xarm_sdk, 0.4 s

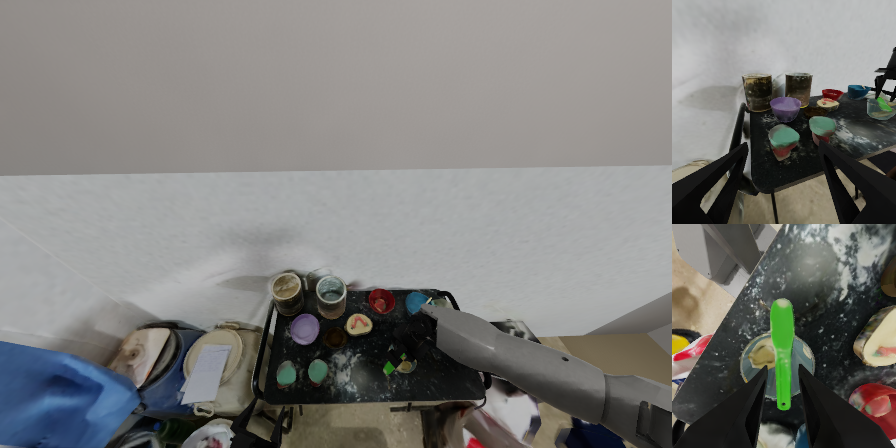R 399 -168 79, -12 16 -98, 78 62 1, 37. L 258 248 107, 96 -28 -5, -28 -96 0, 84. Base. Camera 157 59 897, 74 0 -67, 0 -100 0
right.set_servo_cartesian([398.8, -167.9, 78.7, 179.7, -11.8, 128.6])
right.set_gripper_position(352)
left.set_servo_cartesian([258.2, 248.1, 107.0, 179.2, -86.9, -15.7])
left.set_gripper_position(790)
base.move(0.0, 0.0, 0.0)

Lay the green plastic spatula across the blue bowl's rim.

right.set_servo_cartesian([398.9, -167.0, 68.3, 179.8, -11.9, 128.6])
right.set_gripper_position(359)
left.set_servo_cartesian([258.1, 247.9, 106.8, 178.7, -86.8, -15.2])
left.set_gripper_position(805)
